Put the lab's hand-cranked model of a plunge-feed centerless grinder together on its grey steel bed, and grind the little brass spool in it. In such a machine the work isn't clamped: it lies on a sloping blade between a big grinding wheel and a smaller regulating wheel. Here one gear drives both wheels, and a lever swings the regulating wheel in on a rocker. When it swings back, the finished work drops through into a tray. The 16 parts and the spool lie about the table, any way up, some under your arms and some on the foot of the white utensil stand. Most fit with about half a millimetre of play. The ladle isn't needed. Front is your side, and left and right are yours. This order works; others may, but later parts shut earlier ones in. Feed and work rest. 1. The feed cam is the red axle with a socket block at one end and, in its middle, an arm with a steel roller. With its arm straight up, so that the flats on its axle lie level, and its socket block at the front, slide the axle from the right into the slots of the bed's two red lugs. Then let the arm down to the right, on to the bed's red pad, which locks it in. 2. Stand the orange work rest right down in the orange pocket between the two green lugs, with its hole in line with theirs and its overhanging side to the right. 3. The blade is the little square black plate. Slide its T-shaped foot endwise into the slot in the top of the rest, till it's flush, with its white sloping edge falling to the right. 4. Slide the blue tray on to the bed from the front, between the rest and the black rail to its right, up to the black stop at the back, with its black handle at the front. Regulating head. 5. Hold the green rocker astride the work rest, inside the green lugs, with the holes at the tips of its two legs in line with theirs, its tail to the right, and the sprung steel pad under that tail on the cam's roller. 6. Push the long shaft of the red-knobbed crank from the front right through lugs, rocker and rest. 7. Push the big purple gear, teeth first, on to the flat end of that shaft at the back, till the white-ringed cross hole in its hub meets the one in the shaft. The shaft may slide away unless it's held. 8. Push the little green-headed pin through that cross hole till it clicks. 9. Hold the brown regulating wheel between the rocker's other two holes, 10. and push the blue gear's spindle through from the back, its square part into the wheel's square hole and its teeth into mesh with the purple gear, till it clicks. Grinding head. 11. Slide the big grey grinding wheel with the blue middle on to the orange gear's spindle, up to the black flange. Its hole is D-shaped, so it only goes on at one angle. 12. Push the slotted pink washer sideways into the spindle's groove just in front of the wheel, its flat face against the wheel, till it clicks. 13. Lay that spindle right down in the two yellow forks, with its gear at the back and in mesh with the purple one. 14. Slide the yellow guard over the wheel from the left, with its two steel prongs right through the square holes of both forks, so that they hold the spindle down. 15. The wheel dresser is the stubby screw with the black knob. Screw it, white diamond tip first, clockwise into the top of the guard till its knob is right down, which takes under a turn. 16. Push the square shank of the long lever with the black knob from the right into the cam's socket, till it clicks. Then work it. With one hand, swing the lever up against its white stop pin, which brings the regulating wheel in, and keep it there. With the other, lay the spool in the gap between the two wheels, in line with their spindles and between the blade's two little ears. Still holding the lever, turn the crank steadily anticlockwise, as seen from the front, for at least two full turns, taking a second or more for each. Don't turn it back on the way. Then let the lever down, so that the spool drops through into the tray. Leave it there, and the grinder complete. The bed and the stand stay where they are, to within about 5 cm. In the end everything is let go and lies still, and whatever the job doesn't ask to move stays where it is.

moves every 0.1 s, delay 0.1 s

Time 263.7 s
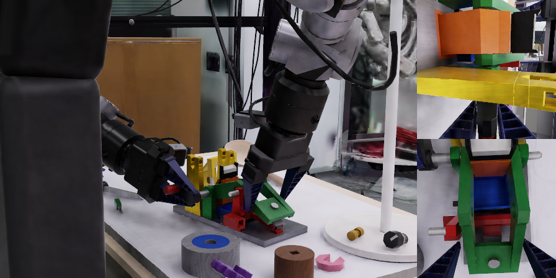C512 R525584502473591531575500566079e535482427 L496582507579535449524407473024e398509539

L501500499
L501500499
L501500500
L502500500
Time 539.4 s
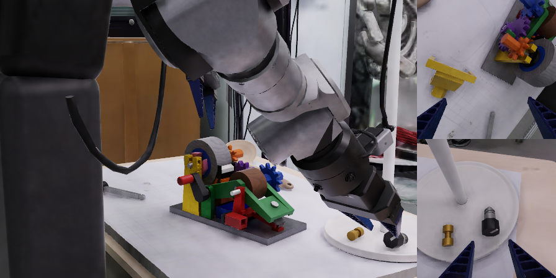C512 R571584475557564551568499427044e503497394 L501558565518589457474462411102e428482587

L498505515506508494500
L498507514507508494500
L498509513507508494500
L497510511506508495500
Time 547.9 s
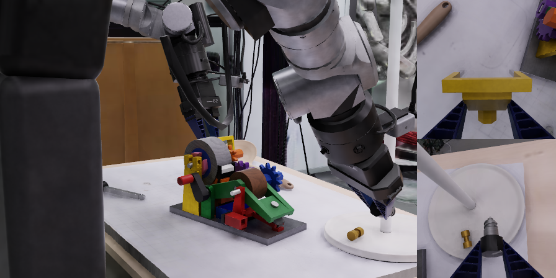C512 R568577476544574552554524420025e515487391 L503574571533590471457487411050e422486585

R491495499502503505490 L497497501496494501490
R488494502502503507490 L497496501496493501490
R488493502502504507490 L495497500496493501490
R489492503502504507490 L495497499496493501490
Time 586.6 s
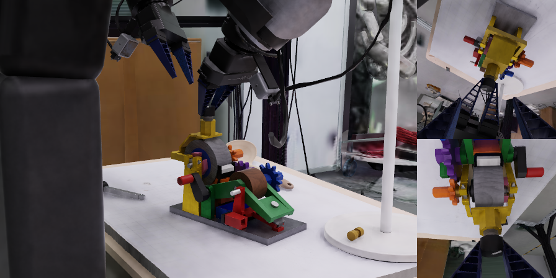C512 R499548530466588534430500429026e525495439 L489533538532585458545525586061e410449596

R500494500501501501514 L509497491509506502487
R502487501503501501500 L507497493507505501500
R503484500503501501500 L505499495506504502500
R503484500 L505499495506504502500
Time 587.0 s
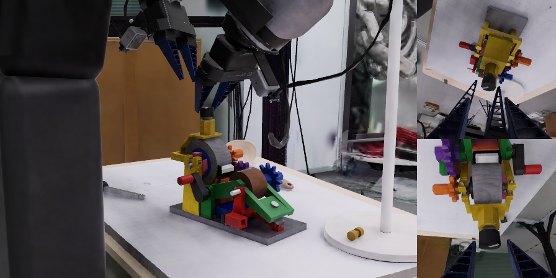C512 R499545529465587535429501429041e525494438 L492533536525591468551516585045e419455597

R502486500502501501500 L505499496505504502500
R507491498504501501500 L504499496505503502500
R511496495505501502500 L504500497505503502500
R513498493505502503500 L504499496504504502500
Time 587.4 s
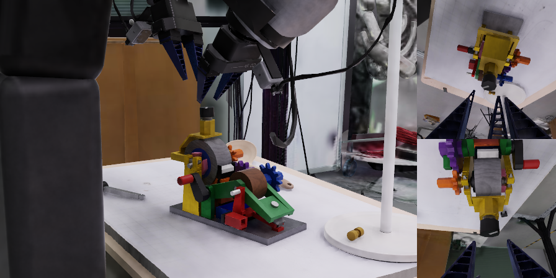C512 R501541528464585539429502429041e526494434 L493532534521594474554511583045e426458596

R513497493505502503500 L505499497504503502500
R513498492505502503500 L505500497505503502500
R513498492506502503500 L504500497505503502500
R510499495504502502500 L503500498503502501500
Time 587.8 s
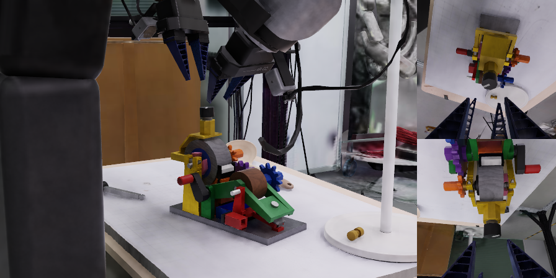C512 R505541525461580545428504431041e525495428 L495532533517596478557508581045e433460595

R510499496503502502500 L503500498503502501500
R511498495505501502500 L503500498504502502500
R515500492505502502500 L505500497504503502500
R514500492505503503500 L505500497504503503500
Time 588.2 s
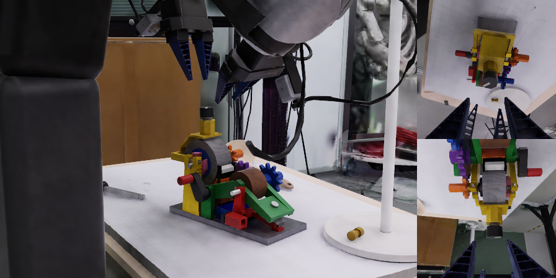C512 R509541522459576550427505432041e524495423 L496532532514597483560506580045e439462594

R514500492505503503500 L504500497505503503500
R514500492504502503500 L504500497505503502500
R510500495503501502500 L503500498503502501500
R510500495503502501500e494504495 L503500498502502502500
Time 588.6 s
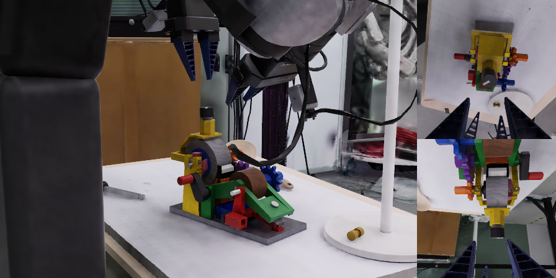C512 R514541519457571556426507434041e522496418 L498532531510599488563503577045e447463591

R511500494504502502500 L503501498503503503500
R512499494505502503500 L503501498504503502500
R512500494504502502500 L503501498504502502500
R511500494503502502500 L503501498503502502500
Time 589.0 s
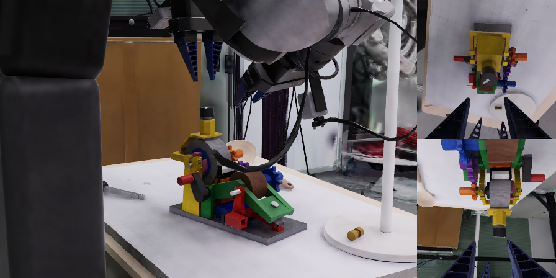C512 R517541517456567560424508435041e520497416 L499532530507599492566502575045e452463589

R510500495503501502500 L503501498503502502500
R509500495503501502500 L502501498503502502500
R508500496503502501500 L502501498502502502500
R507500496
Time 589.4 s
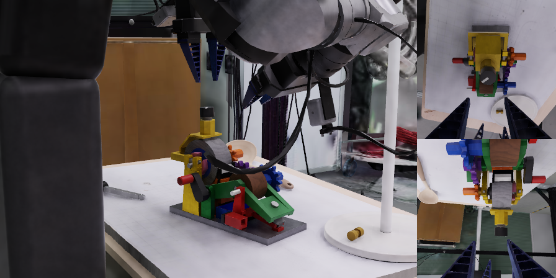C512 R520541515454563563424509436041e520497414 L500532529504600496568500573045e457463587

R507499497502501501500 L501503500501501501500
R507499498 L500504500e505496498
R507500498502501501500 L500504500e504495499
R506498498 L500504501501500500500
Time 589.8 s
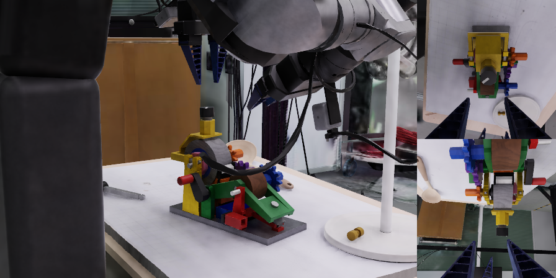C512 R523542513454560565423509437041e519497413 L500533528503600497569500572045e458463586

R505499498502501501500 L500505501
R505499498502501501500 L501505500
R505500498502501502500 L500504499501500501500
R505499499 L500505499
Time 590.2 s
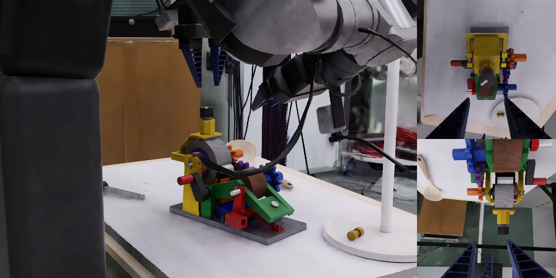C512 R524542512453558567422510438041e519497413 L500535529503600498569500572045e459463586

R505499499502501501500 L500505500
R505498499 L500505500
R505499498502501501500 L500505499500501501500
R505499498 L500505499
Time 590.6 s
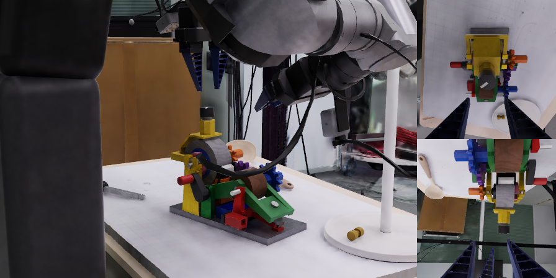C512 R526542511453556568422510438041e519497413 L500536529502600499569500572045e459464585

R504499499 L500504500
R503498501 L499502500
R502498501 Le502496500
R502498502
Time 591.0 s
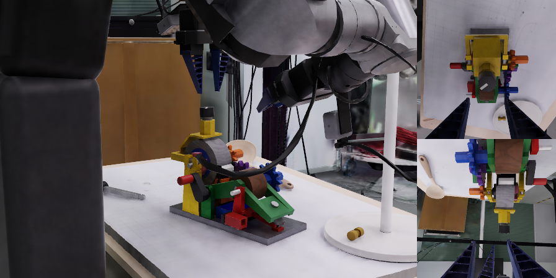C512 R526542510453555569422509439041e519497413 L500537529501600499570500572045e460464585

R502498502
R502498502
R502498502
R502498502
R501498501
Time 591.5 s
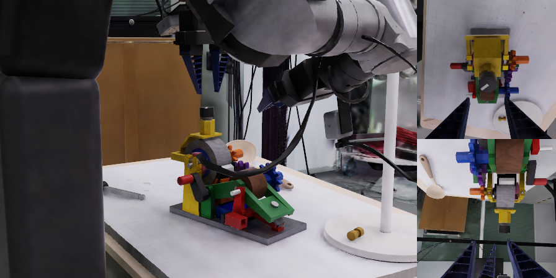C512 R527542510453555569422510439041e519497413 L500538529501600499570500572045e460463585

hold
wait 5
L500504500500501500500
L500507501500503499500
L500508501
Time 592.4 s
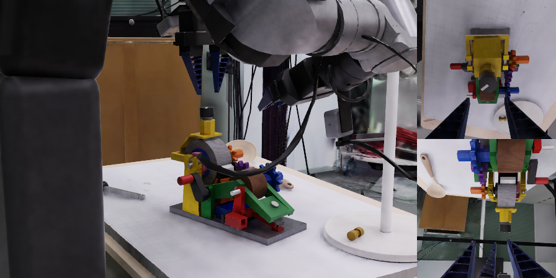C512 R527541510453555569422510439041e519497413 L500539529502600499571499570045e460463585

L499508501500502500500
L499507500
L499506501499502500500
L500506500
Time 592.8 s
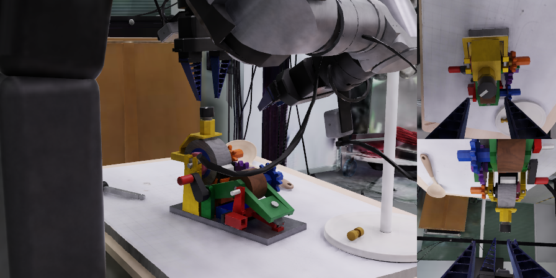C512 R527541510453555569422510439041e519497413 L500541529502600498573500568045e459464585

L500506502500501500500
L499506501500502500500
L499506500
L500506501499501500500
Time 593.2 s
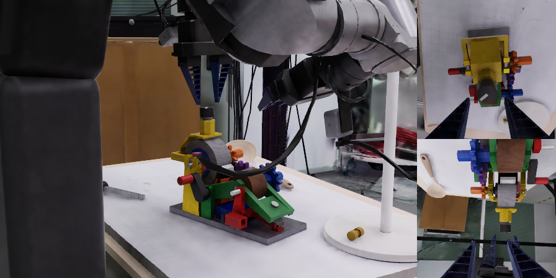C512 R527541510453555569422510439041e519497413 L500543529503600498575500566045e458465585

L500505501499502500500
L499505501
L500505500
L500505500
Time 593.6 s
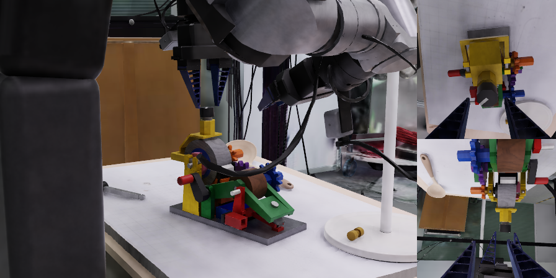C512 R527541510453555569422510439041e519497413 L500545529503600497576500565045e457466585

L500505499
L500505499
L500504499
L500502499
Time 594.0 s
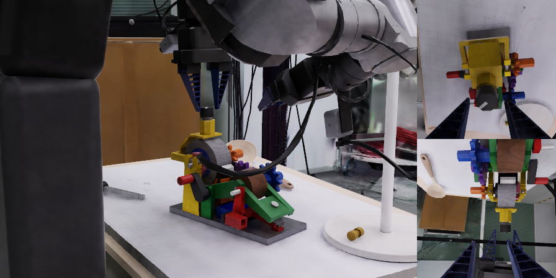C512 R527541510453555569422510439041e519497413 L500546529503600497576500565045e457467585

hold
hold
L500501500500500500460
L500501500500500500460
